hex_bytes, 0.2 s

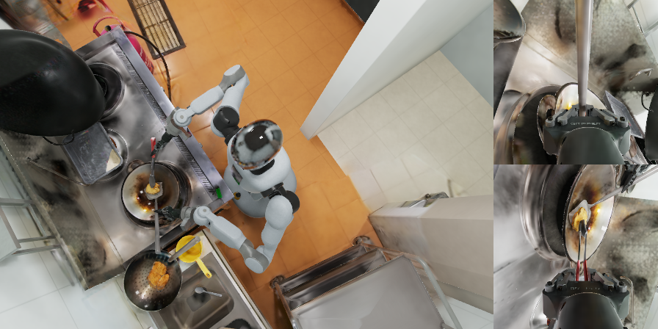R -528 1405 330, -67 49 -56, -15 -82 -55, 25. L -502 1435 8, -94 33 6, -22 -74 64, 14. Camera 1754, 0 98 19, 100 0 0

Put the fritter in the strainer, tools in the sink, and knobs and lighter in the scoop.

80C7DE810800800800FFF800800800800800800FFF
